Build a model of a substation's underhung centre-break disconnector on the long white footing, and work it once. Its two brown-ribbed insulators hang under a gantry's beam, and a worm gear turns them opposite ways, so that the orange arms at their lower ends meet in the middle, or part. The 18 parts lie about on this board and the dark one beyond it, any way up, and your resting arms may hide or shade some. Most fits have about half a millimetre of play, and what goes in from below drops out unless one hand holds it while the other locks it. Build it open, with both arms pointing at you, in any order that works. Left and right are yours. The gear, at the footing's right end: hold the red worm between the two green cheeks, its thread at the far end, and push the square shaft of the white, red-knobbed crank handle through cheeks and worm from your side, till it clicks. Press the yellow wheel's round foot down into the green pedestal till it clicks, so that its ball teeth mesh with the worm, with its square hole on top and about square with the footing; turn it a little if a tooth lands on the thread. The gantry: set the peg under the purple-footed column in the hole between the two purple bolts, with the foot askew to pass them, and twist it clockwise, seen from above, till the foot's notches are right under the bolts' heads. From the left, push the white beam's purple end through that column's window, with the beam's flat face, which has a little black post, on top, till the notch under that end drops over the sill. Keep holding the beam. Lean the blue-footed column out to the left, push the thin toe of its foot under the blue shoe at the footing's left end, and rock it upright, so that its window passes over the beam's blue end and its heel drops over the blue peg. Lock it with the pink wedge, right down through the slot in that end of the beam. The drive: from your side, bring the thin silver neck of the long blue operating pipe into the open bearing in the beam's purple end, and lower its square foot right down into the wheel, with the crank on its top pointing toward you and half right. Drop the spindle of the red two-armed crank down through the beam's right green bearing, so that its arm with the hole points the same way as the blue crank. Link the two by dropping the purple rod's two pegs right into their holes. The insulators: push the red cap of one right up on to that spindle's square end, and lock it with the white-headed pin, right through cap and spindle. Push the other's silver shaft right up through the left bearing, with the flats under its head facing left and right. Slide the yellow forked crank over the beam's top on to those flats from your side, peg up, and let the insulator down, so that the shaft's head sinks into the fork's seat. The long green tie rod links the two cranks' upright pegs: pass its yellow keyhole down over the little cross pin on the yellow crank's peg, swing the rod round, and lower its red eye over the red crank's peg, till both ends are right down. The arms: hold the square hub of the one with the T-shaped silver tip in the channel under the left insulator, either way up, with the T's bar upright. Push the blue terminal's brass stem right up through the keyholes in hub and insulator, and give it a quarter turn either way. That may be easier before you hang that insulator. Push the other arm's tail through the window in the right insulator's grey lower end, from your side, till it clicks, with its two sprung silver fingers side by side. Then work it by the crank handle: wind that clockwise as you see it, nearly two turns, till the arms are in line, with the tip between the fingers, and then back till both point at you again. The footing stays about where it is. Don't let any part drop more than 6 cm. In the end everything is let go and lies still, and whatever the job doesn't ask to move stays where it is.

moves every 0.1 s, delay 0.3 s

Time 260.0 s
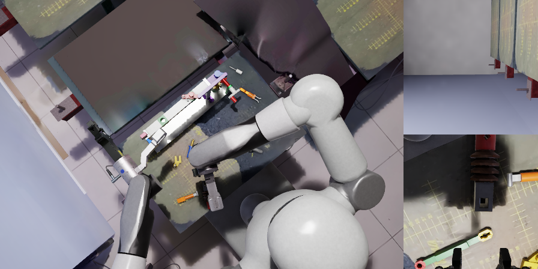C586 R505811239502598479403497475038e568712284 L416757279436503577504600499020e451724157

R499506492498501498500
R499506493
R500505493498501499500
R500505493498501498500
